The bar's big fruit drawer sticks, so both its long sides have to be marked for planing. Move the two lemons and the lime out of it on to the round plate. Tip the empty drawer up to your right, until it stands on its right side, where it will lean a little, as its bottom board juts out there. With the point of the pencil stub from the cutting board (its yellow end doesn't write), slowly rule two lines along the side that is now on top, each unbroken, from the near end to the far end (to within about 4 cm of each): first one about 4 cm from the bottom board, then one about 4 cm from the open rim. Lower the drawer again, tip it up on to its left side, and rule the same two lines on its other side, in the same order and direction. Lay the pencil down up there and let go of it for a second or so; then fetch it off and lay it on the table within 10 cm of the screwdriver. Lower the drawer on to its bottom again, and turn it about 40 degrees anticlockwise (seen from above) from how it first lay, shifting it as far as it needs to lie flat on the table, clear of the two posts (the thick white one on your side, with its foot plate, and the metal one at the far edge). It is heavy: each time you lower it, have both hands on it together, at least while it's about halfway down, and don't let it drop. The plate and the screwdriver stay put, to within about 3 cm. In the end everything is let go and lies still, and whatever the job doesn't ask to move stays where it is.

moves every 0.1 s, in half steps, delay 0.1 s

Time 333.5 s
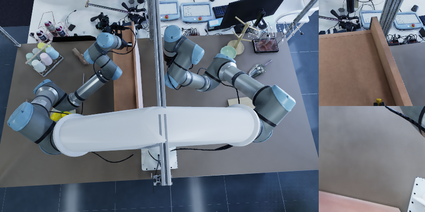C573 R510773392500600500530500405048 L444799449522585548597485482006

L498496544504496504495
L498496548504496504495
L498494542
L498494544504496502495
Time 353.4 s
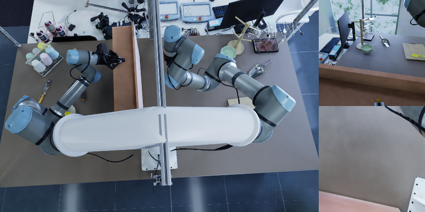C573 R510773392501600500530500405048 L441798420582553523527500404006

L496496544502496496495
L494496546
L496496542
L496496544
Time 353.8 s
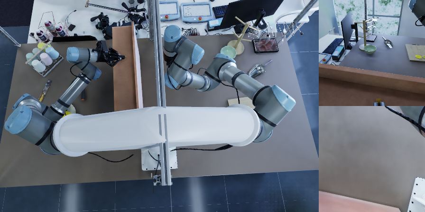C573 R510773392501600500530500405048 L440798425582552524529500404006

L496496544502496496495
L496496546
L496496542
L494496544
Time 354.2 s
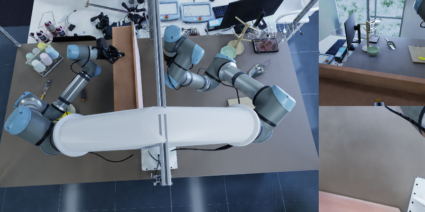C573 R510773392501600500530500405048 L440798431582551526530500405006

L494496546502498498495
L494496548502496496495
L496496542
L496496544
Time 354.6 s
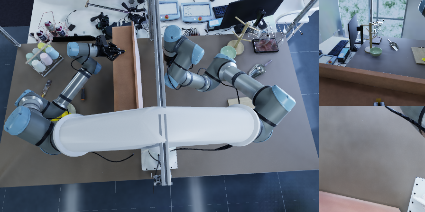C573 R510773392500600500530500405048 L439798436582550527531500405006

L496496544
L494496546502496498495
L496496542
L496496544
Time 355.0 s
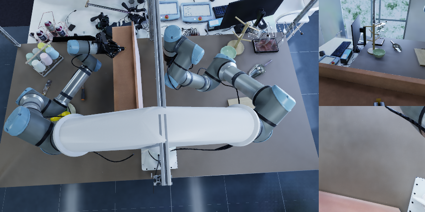C573 R510773392500600500530500405048 L439798441583549528532500405006

L496496544502496496495
L494496546
L496496542
L494496544
